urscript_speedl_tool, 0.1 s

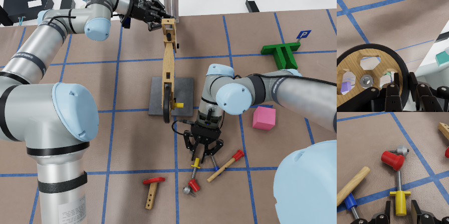R 59 783 171, -21 71 -67, -95 0 30, 30. L -29 650 680, 83 55 10, 5 -24 97, 18. Camera 801, -5 91 41, 100 6 0

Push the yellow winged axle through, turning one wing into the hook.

speedl(in_tool([0.000, 0.000, 0.000, 0.00, 0.00, 0.00]), a=5) # right
rq_move(254) # right
speedl(in_tool([0.000, 0.000, 0.000, 0.00, 0.00, 0.00]), a=5) # left
rq_move(254) # left
